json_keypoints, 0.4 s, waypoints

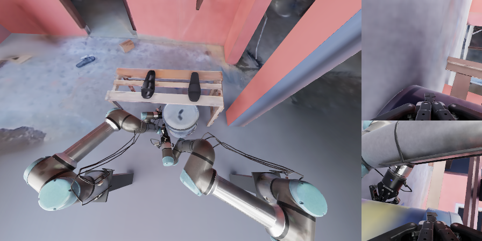R 428 154 279, 96 19 -20, 16 18 97, 0. L 632 110 49, 22 -88 -43, 34 -34 88, 0. Camera 104 4 1178, 38 1 -92, 1 -100 -1
{"right": {"points": [312.4, 130.8, 303.0, 426.2, 151.8, 269.4, 429.5, 155.5, 289.0]}, "left": {"points": [604.9, 215.1, 100.1, 635.2, 106.5, 57.7, 628.4, 113.3, 40.2]}}

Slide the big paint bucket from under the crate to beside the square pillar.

{"right": {"points": [317.4, 126.9, 310.0, 431.4, 147.4, 277.1, 434.6, 151.0, 296.5]}, "left": {"points": [605.3, 213.0, 99.2, 635.4, 104.3, 57.1, 628.6, 111.1, 39.5]}}
